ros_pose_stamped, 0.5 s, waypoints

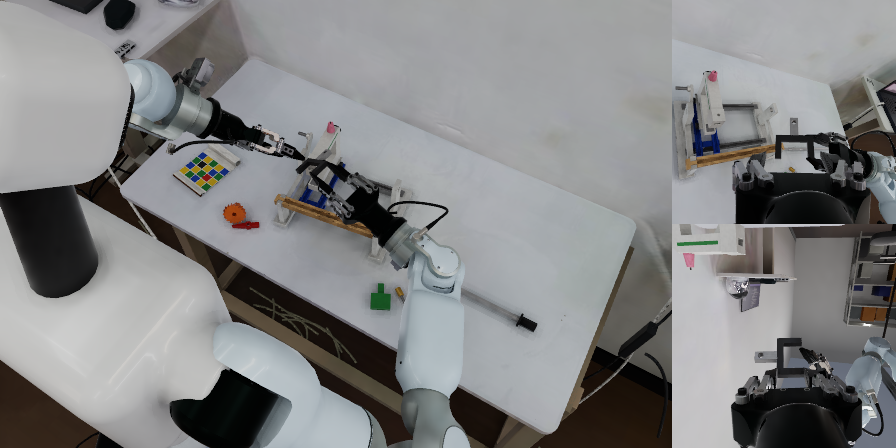R 462 -26 327, 17 96 22, -98 18 -4, 37. L 446 31 350, 46 -56 -69, -17 -82 55, 75. Camera -99 -422 1183, 46 30 -84, 52 -85 -2
right_pose: {position: {x: 0.4616, y: -0.0261, z: 0.3270}, orientation: {x: -0.413, y: 0.470, z: 0.488, w: 0.609}}
right_gripper: {position: 0.0374}
left_pose: {position: {x: 0.4459, y: 0.0313, z: 0.3503}, orientation: {x: 0.919, y: -0.009, z: 0.255, w: 0.300}}
left_gripper: {position: 0.0752}

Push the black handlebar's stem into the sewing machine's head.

right_pose: {position: {x: 0.4625, y: -0.0217, z: 0.3277}, orientation: {x: -0.426, y: 0.462, z: 0.490, w: 0.604}}
right_gripper: {position: 0.0000}
left_pose: {position: {x: 0.4665, y: 0.0029, z: 0.3172}, orientation: {x: 0.919, y: -0.004, z: 0.257, w: 0.300}}
left_gripper: {position: 0.0755}
